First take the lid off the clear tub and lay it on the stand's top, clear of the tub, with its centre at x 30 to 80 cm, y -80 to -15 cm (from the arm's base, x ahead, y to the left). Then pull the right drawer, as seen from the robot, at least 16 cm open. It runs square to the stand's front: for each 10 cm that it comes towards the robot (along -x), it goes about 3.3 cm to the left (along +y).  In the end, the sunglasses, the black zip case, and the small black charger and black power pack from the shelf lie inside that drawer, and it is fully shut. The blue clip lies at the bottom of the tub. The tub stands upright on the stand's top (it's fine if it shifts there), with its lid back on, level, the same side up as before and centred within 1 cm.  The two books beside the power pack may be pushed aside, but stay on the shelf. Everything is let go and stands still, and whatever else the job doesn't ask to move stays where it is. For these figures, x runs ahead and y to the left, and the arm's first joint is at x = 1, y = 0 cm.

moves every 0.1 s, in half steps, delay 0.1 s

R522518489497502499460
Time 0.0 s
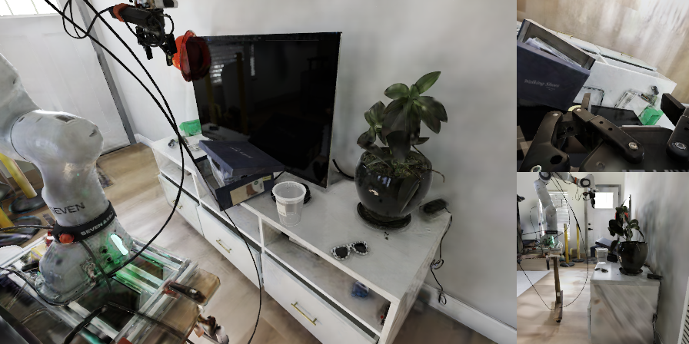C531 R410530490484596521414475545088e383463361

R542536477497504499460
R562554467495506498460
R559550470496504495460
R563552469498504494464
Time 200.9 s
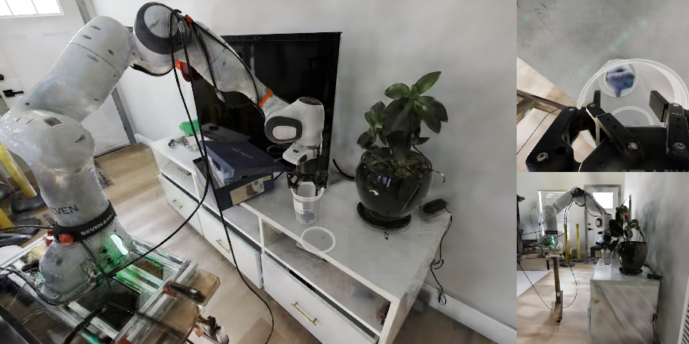C531 R533644434500600504600501491065e437509422

R500472500
R500444500
R502412495
R499390487
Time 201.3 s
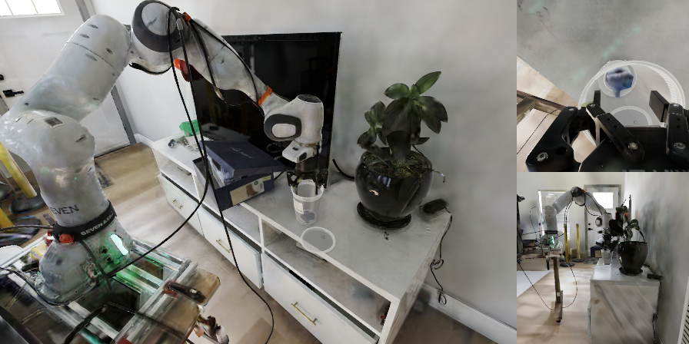C531 R534639434502600504600499491065e435506422

R503408458498504505500
R507436431498510507500
R510464412499512509500
R516490399499512509500
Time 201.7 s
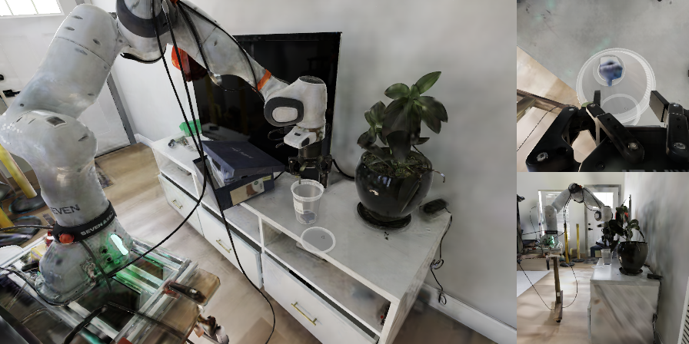C531 R535628430502600506599498489065e433500419

R520506398499512509500
R524512402500512506500
R525530417502512506500
R528548429502512506500
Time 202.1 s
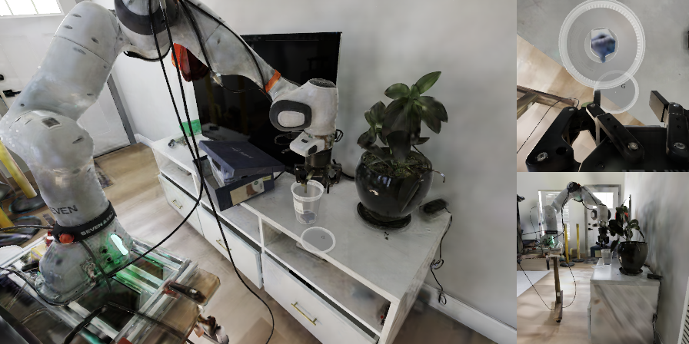C531 R538628415501600505598500483065e437499414

R528564441503512503500
R535584454503514501500
R545596463504514499500
R553596471503514497500
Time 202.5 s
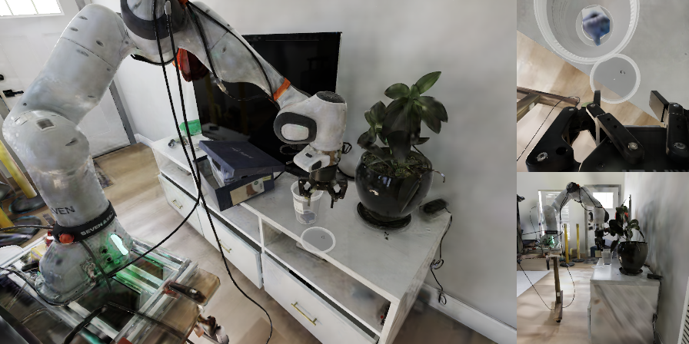C531 R539634405500600507597502476065e442502412

R550580480501510497500
R552570484503508497500
R552560490503508497500
R550554491505508496500
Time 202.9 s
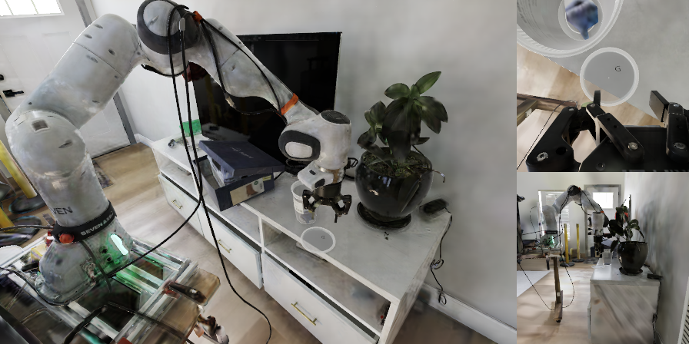C531 R542644401500600508595502470065e447509411

R548550490505508496500
R544546491503506497500
R538542493503504497500
R536538494
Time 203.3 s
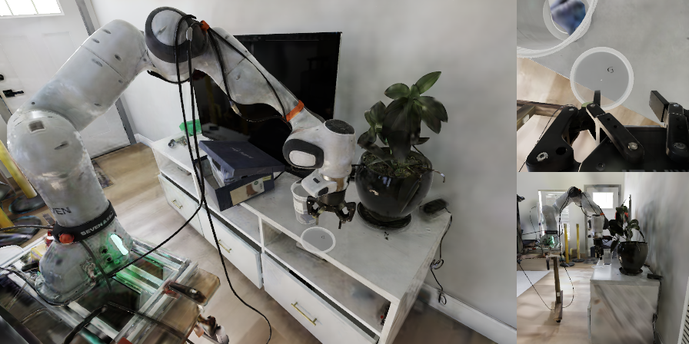C531 R545649399502600510594502467065e450514409

R535538497503504497500
R535538495503504497500
R533538496503504497500
R531532496
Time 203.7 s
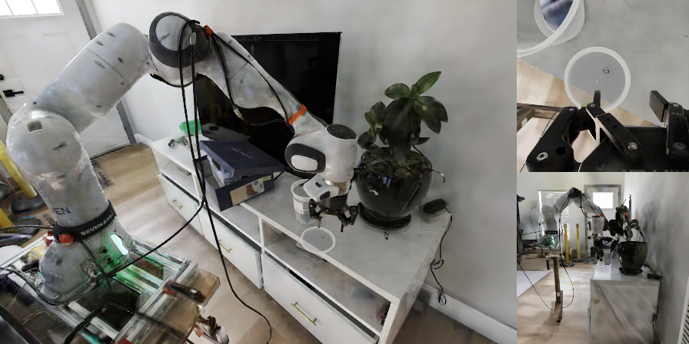C531 R547651398503599510594501465065e451516409

R527528498
R526524500
R525522503
R523522504
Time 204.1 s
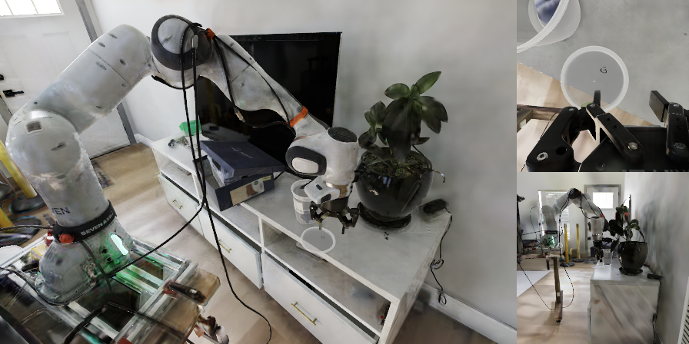C531 R547652397503599510593501464065e452517408

R522522502
R520520501
R517514500
R511506500
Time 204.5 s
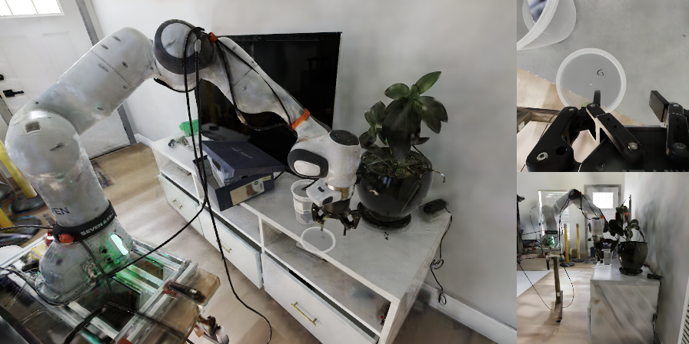C531 R549655397503599511593501464065e453519408

R505500502
R501496504
R497494503
R496496501
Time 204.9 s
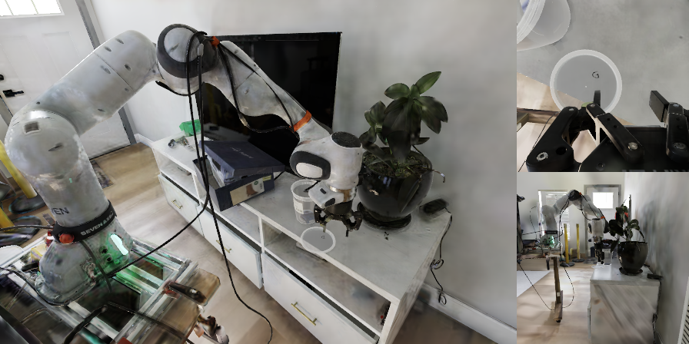C531 R551656397504599511593500464065e454521408

R494496500
R494496500
R494496500
R494496500
R494496500
R494496500
R494514500501500502468
R494530500501500502468
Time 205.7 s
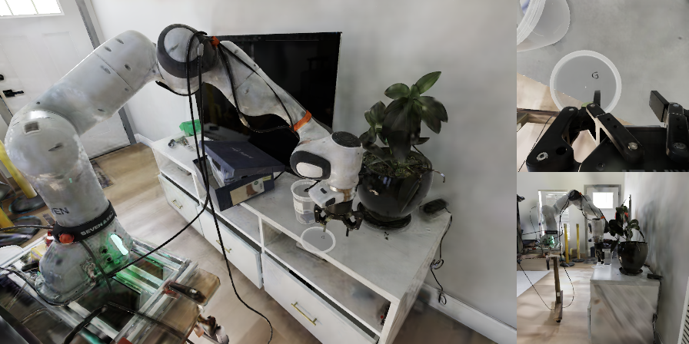C531 R551655398504599511593500464061e454521408

R494534500500500500472
R497540497500500500482
R504540494499500498491
R508538493
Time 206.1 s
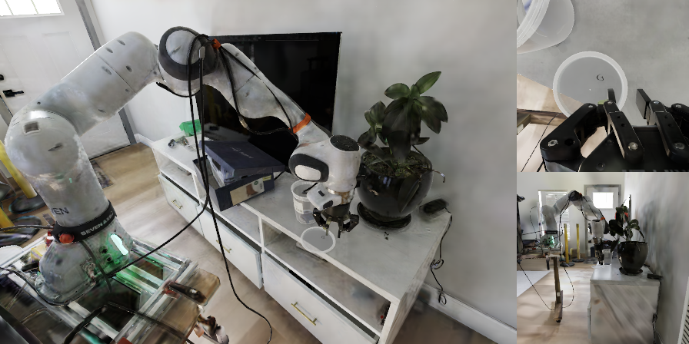C531 R549659398503599512593502464032e455522408

R512536493
R515534494
R517532495
R518532497
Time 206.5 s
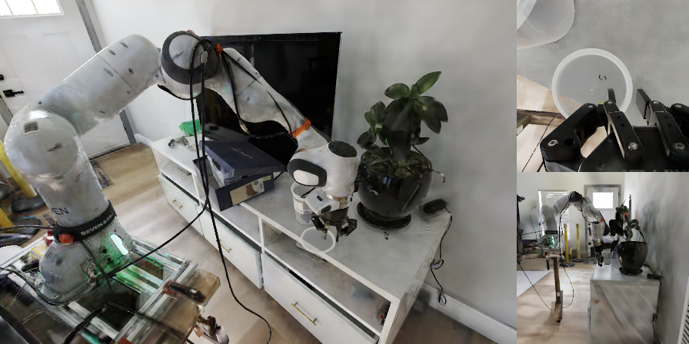C531 R548662398503599512593502464032e455524408

R518530497
R518526497
R518520497
R518516497
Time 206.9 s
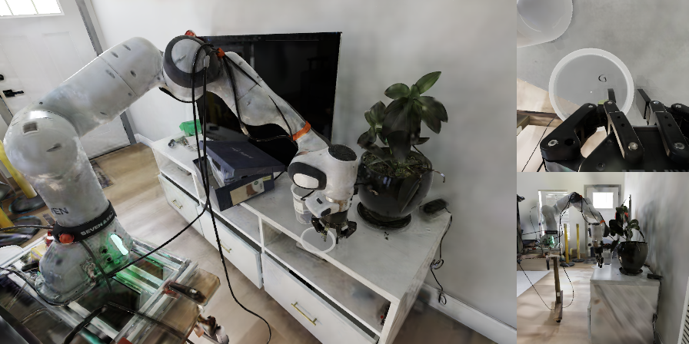C531 R548664398503599512593502464032e456526408

R518514497
R516512498
R514512497
R509510496
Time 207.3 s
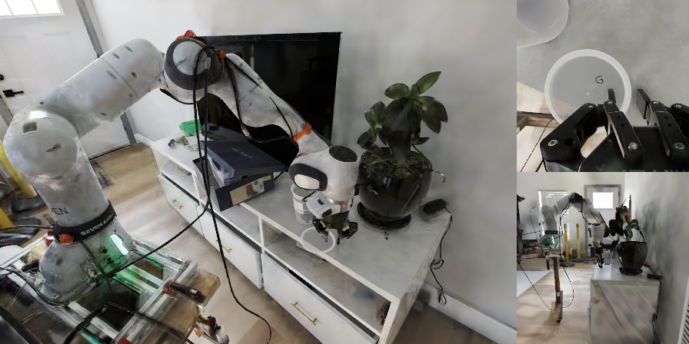C531 R549666398504599511593501464032e456527407

R506506498
hold
hold
R499496503
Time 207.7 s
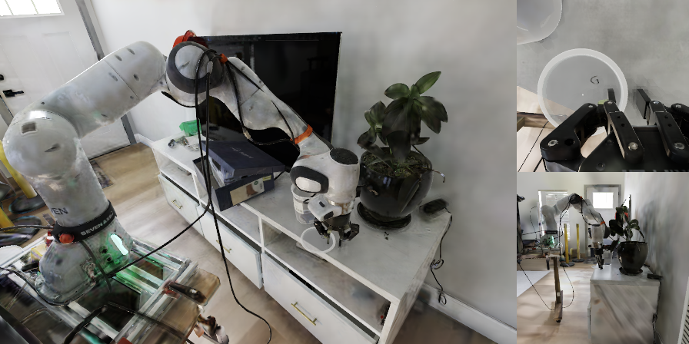C531 R550667397504599511593500464032e457529407

R496496501
R496498501
R496498501
R496498501
R496498500
R496498500
R496498500
R496498500499500503468
R496498500499500503468
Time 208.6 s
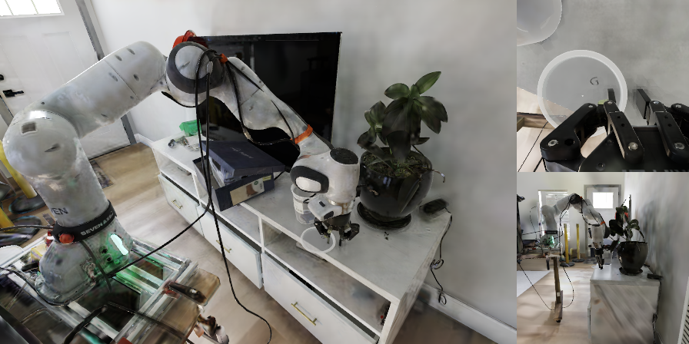C531 R551667398504599511593500464030e457529407

R496498500499500503472
R496498500499500503482
R496498500499500503489
R496498500499500503490
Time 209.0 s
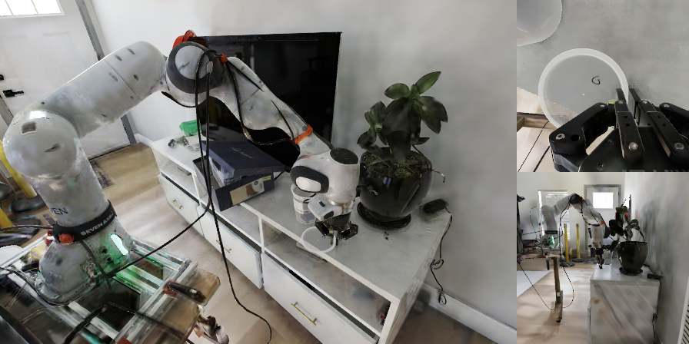C531 R551667398504599511593500464011e457529407

R496498500499500503490
R496498500
R496498500
R497498499
R497498499
R497498499
R499498498
hold
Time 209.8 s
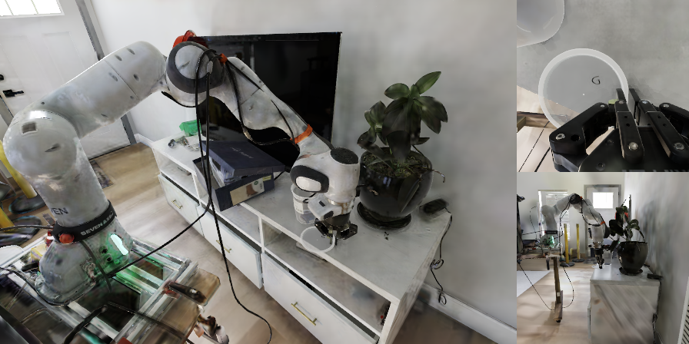C531 R550667398503599511593501465011e457529407

R501498497
hold
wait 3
R495462498
R488424496
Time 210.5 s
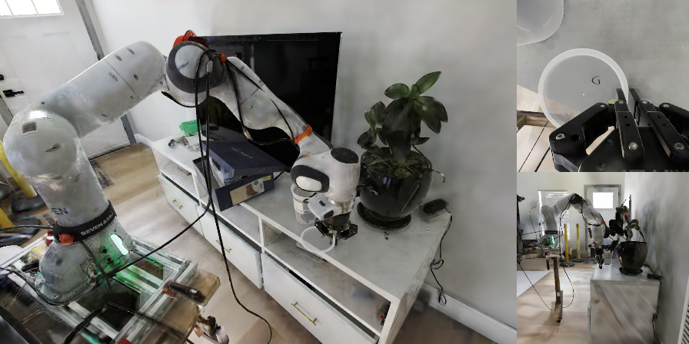C531 R550666397503599511593501464011e456527407

R459392488500496500490
R427374484501494502490
R401368488503492503490
R385366492506490504490
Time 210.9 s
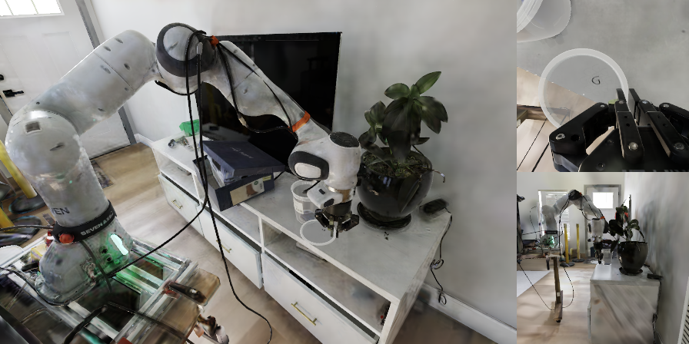C531 R548653395504600509594500465011e452518408

R394366514506490504490
R407364532507490502490
R442388560506494500490
R472416576506498500490
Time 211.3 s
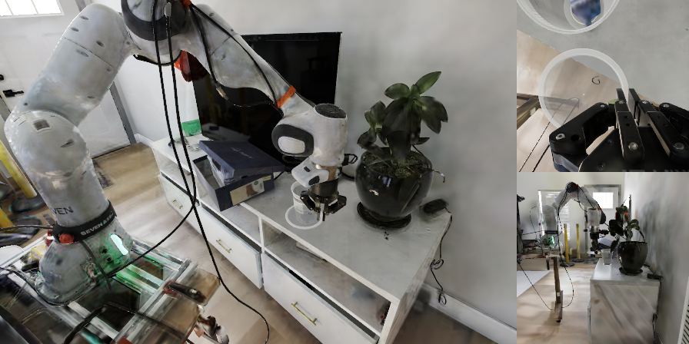C531 R537635397502599510595502468011e442501409

R496442583
R517468581501504497490
R534482581
R544490579499504496490
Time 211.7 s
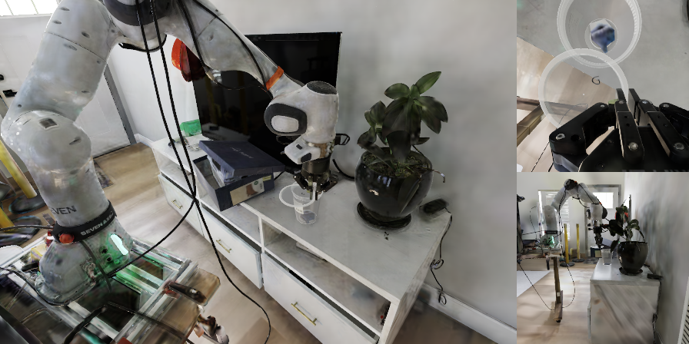C531 R535625411502599513595503468011e436494410

R545496560
R546504551497504497490
R544510545
R543512543
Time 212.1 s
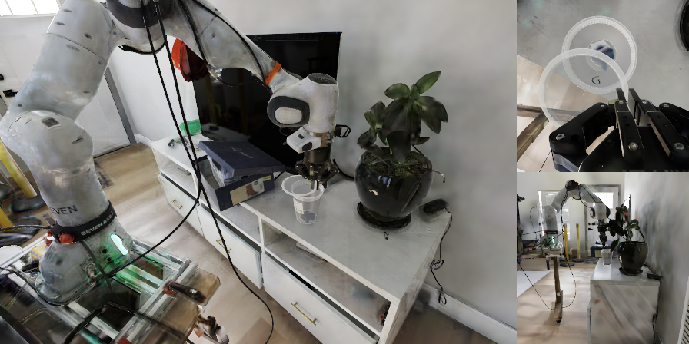C531 R538623419502599513594502466011e435496412

R540514540
R536514537
R532512532497500497490
R531512529
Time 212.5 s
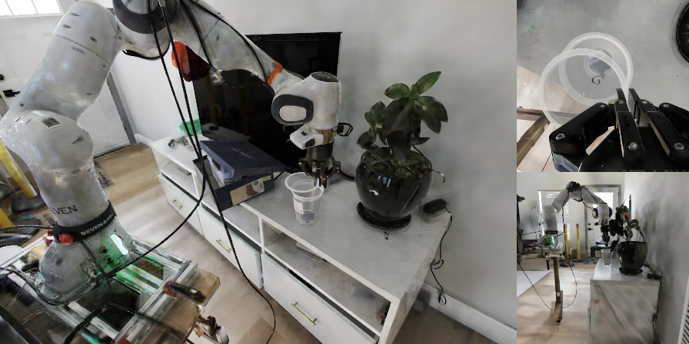C531 R541624424502599512594502465011e436499415

R529510529
R527510530499500498490
R526510528
R524510523
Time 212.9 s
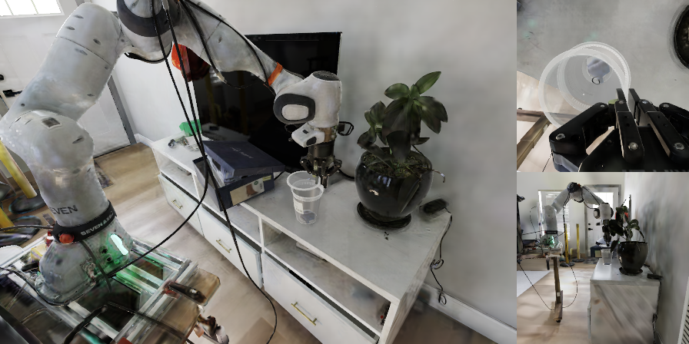C531 R542624426503599511593501464011e437500416

R522510517
R519510514
R518510512
R517508510
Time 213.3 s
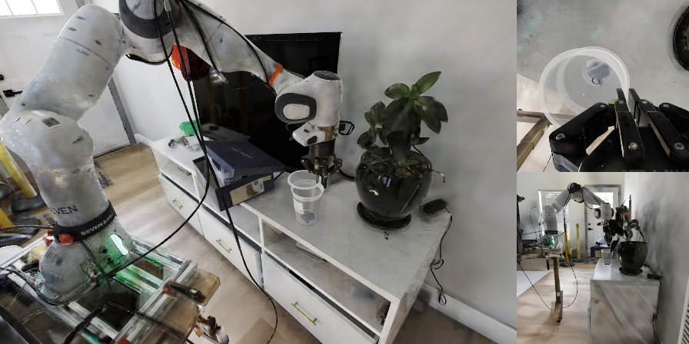C531 R543624427503599511593501464011e437501416

R514508509
R511508506
R508504503
R506502500
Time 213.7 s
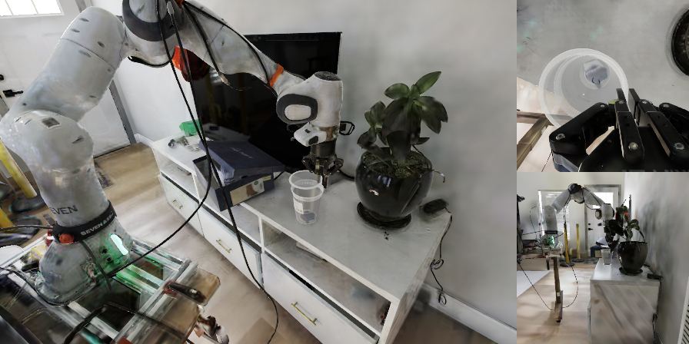C531 R545625429503599510594501465011e438503417

hold
hold
hold
R496498501
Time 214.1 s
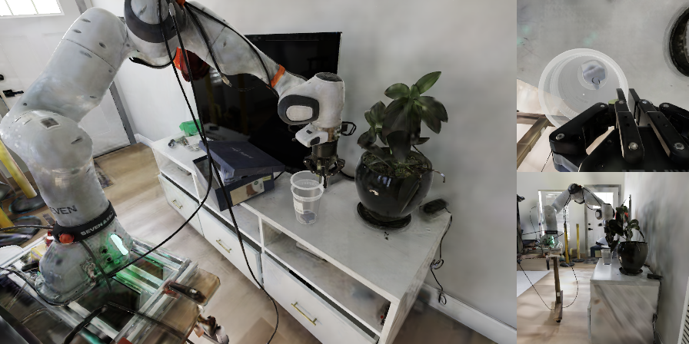C531 R546625428504599511593501464011e439503416

R496498501
R496498501
R496498501
R496498501
R496498500
R497510497
R497520497
R498524494
R499530492
R501530491
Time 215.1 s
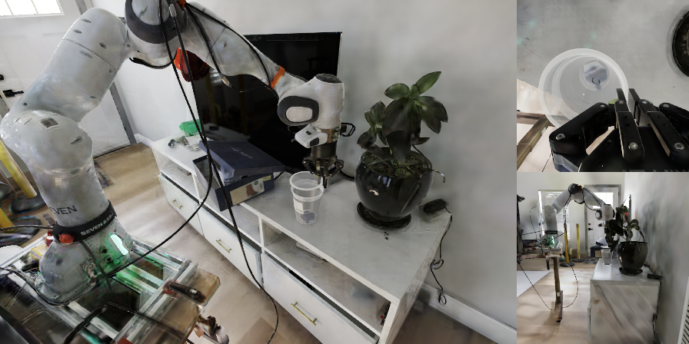C531 R545627429503599511594501465011e439504416

R503530492
R507524495
R509524496
R512526497502500495490
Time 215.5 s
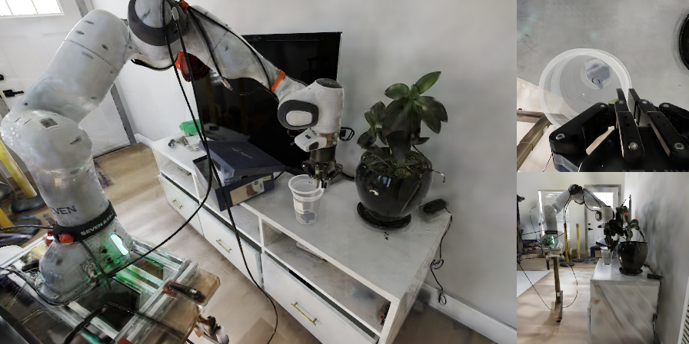C531 R543630428501599510593503464011e440505417

R514526499502500493490
R514522499502500493490
R517516500502500493490
R515512500503500492490
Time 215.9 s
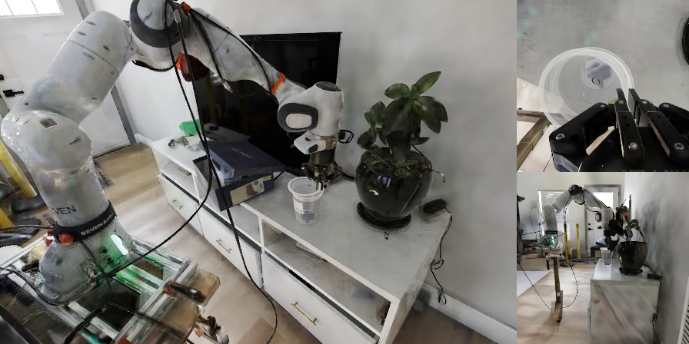C531 R543632428501600510593503464011e440506417

R518510502503500492490
R518508502503500492490
R513508499
R508508499
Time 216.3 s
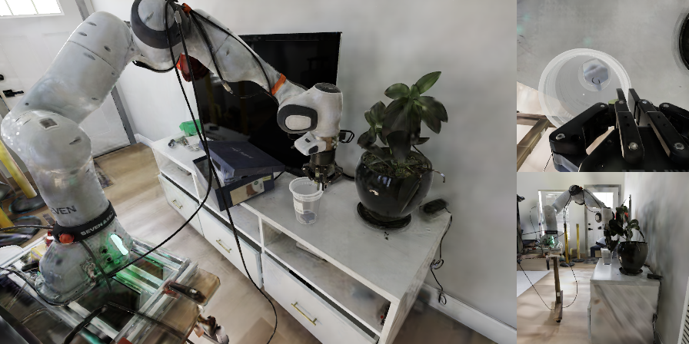C531 R545632428503599511593501464011e440506417

R504504499
hold
hold
hold
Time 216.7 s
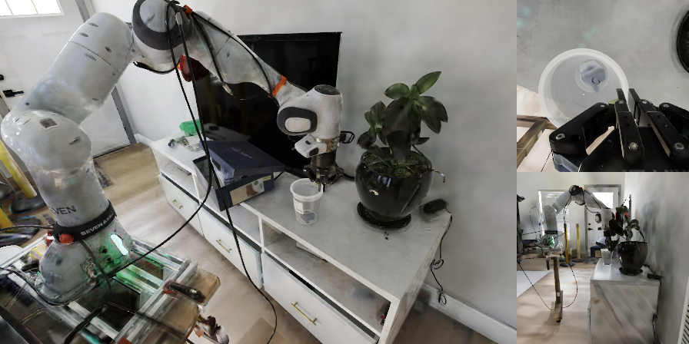C531 R545633427504599511593500464011e441507417

hold
R498498501501500502518
R500498500501500502518
R500498500501500502517
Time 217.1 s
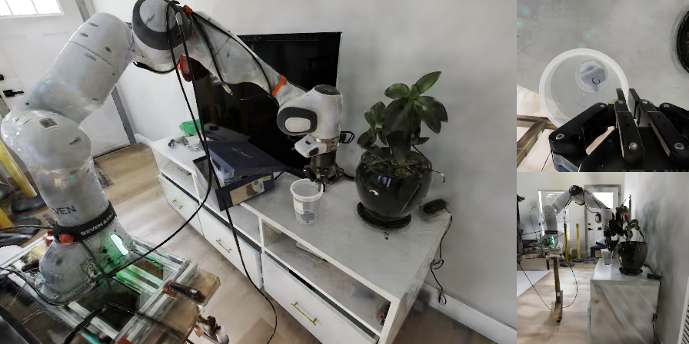C531 R545633428504599511593500464021e441507417

R498498501501500502508
hold
hold
hold
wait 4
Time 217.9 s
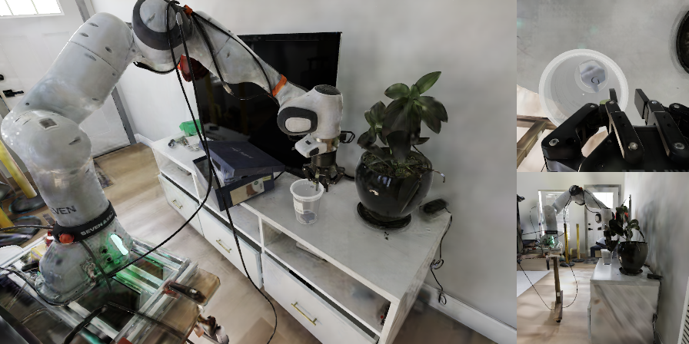C531 R545633428504599511593500464029e441507417

R498494501
R500490500
R495452498
R491416493
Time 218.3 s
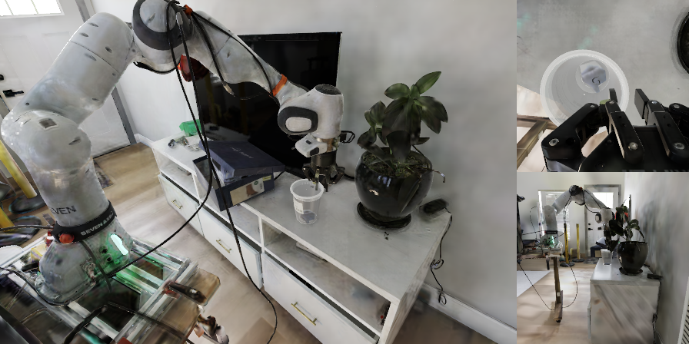C531 R545633428504599512593501465029e440506417

R455396473
R416390451
R394414445
R390440451
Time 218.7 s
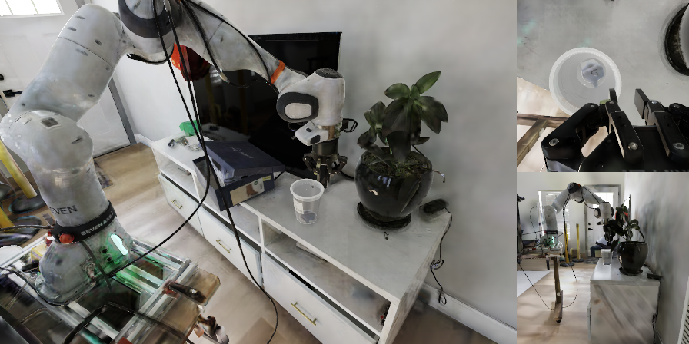C531 R544621426505599513593500464029e437500415

R405462460
R426476465
R442482467494500496500
R455484468494500496500
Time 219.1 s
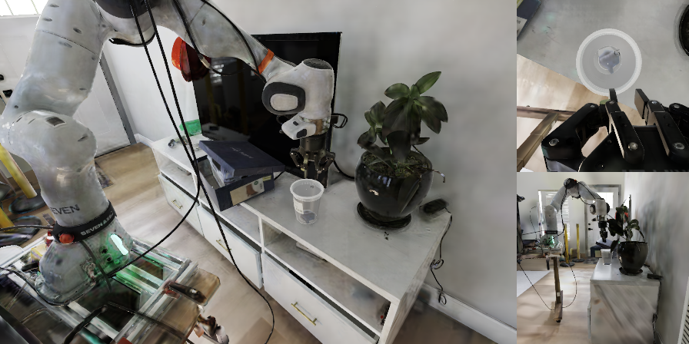C531 R533615421502599514593504464029e429489411

R461484472493500494500
R466482475493498494500
R469482476493498494500
R469480476494498496500
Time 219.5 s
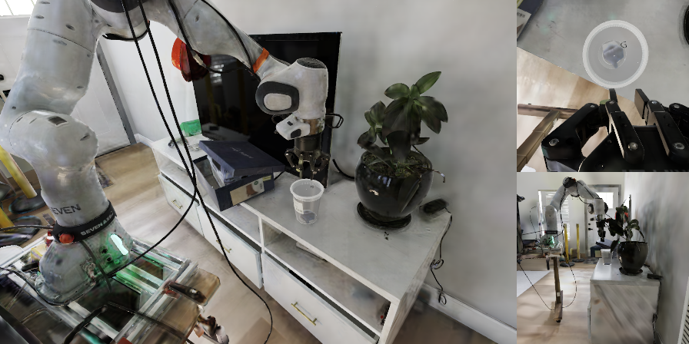C531 R530614420502599513593503464029e427487410

R474484478496500495500
R479486480496500495500
R482488481496500495500
R484490482493500494500
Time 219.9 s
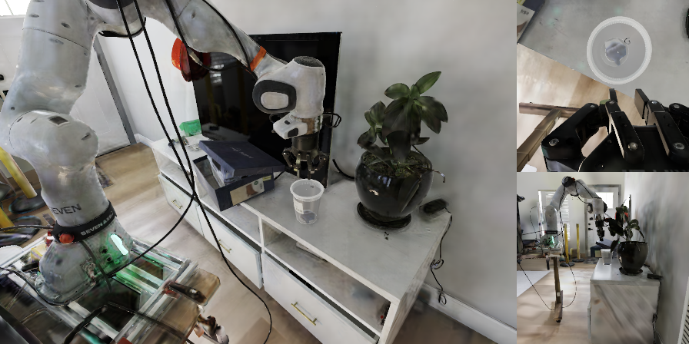C531 R528613419501599514593504464029e426485409

R487490484493498494500
R488492485493498494500
R487492490
R489494494
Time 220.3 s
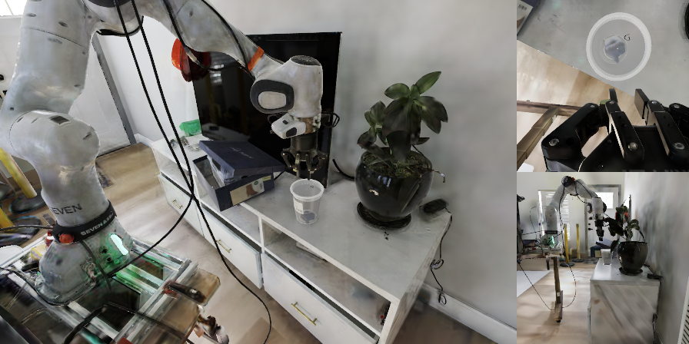C531 R527612418503599512594501465029e425484409

R494496496
R499496496
hold
R504500500
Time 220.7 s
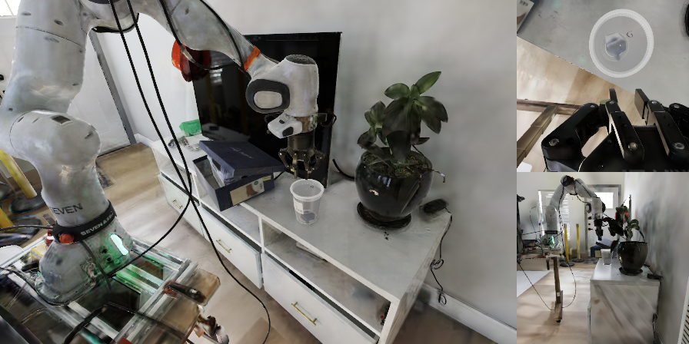C531 R526611417504599511594500465029e423483408

R505502502
R503502503
R503502503
R503502503
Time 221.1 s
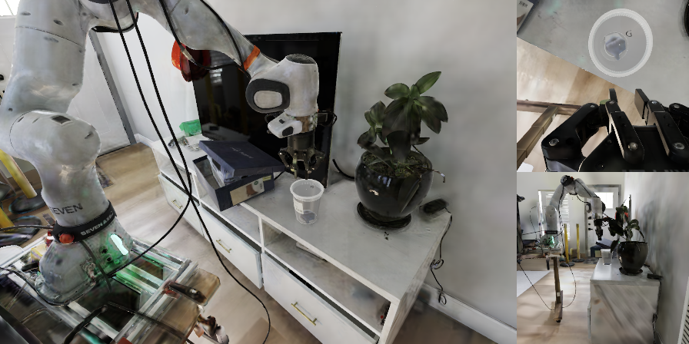C531 R526611417504599511593500464029e423483408

R505502502
R504502500
R504502500
R504502500
R504502500
R504502500
R504502500
R504502500
R502504499
R502504499
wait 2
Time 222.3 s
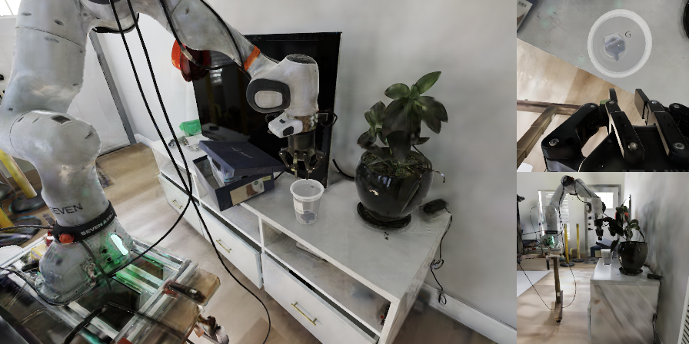C531 R526612417504599510594500465029e423483408

hold
hold
hold
hold
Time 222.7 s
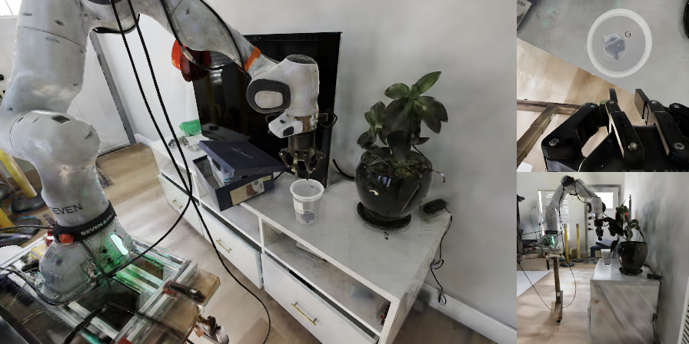C531 R526612417504599510594500465029e423483409

done
